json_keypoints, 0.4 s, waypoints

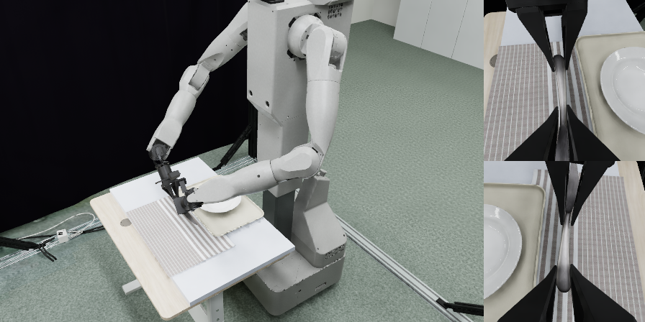R 523 -60 105, -4 65 -76, 100 6 0, 18. L 524 18 110, -6 -70 -71, -100 9 0, 11. Base. Camera 1076 1328 1298, -45 -69 -56, -84 54 0
{"right": {"points": [527.4, -137.4, 196.6, 504.1, -61.0, 105.0, 542.0, -58.8, 105.1]}, "left": {"points": [532.1, 102.0, 195.4, 509.0, 19.0, 110.5, 539.9, 16.3, 110.4]}, "base": [0.0, 0.0, 0.000]}

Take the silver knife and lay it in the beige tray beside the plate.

{"right": {"points": [528.1, -139.4, 194.5, 513.8, -62.9, 102.6, 533.7, -61.7, 102.6]}, "left": {"points": [531.4, 102.2, 195.3, 498.1, 20.1, 110.7, 547.5, 15.6, 110.2]}, "base": [-0.1, 0.0, 0.000]}
